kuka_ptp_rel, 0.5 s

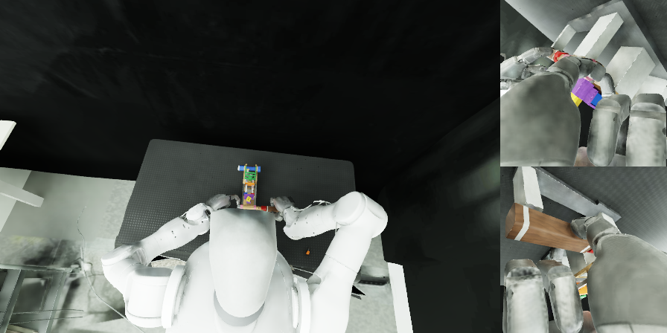R joints 117 -23 -74 112 -64 -43 -30, 377 -114 92, 2 24 -97, -100 4 -1, 20, tips -40 -83 194, -38 -110 194, -21 -77 97, -3 -80 91, 17 -87 79. L joints 26 -42 33 96 -105 -11 -7, 373 53 92, 2 -71 -70, 100 7 -5, 14, tips -41 89 191, -40 110 192, -20 80 100, 0 82 92, 19 85 84. Camera 52 -12 1242, 43 2 -90, 10 -99 2

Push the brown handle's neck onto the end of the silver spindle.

R: PTP_REL {A1 0.02, A2 0.14, A3 -0.01, A4 0.34, A5 0.19, A6 -0.19, A7 -0.90}
R: GRIP(43.2)
R: SET_thumb({thumb_x -2.9, thumb_y 6.1, thumb_z 2.6})
R: SET_index({index_x -1.6, index_y -4.3, index_z 1.6})
L: PTP_REL {A1 -0.20, A2 -0.18, A3 0.02, A4 0.24, A5 -0.07, A6 -0.11, A7 -0.12}
L: GRIP(35.9)
L: SET_thumb({thumb_x -2.4, thumb_y -5.2, thumb_z 2.8})
L: SET_index({index_x -1.4, index_y 4.8, index_z 2.0})
